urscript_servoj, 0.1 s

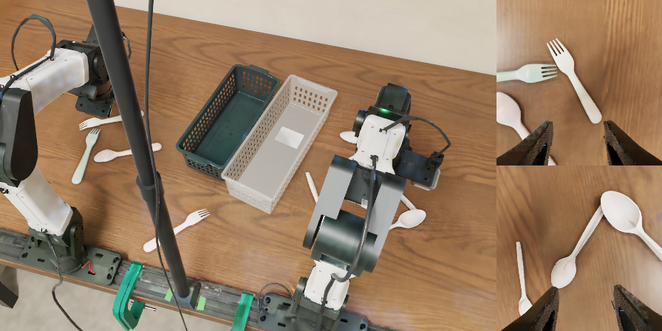R joints -7 87 58 -44 17 89, 312 -346 112, 24 -34 -91, -95 12 -30, 43. L joints 0 88 61 -44 -18 -90, 330 308 122, 31 32 -90, 94 1 33, 42. Camera -278 -197 977, 52 14 -84, 26 -97 0
servoj([-0.1283, 1.5203, 1.0203, -0.7599, 0.3031, 1.5506]) # right
rq_move(136) # right
servoj([-0.0066, 1.5301, 1.0565, -0.7649, -0.3155, -1.5689]) # left
rq_move(140) # left

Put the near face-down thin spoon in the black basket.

servoj([-0.2046, 1.6651, 1.2068, -0.8737, 0.1981, 1.6865]) # right
rq_move(143) # right
servoj([0.0657, 1.6773, 1.2179, -0.8842, -0.2053, -1.7028]) # left
rq_move(143) # left
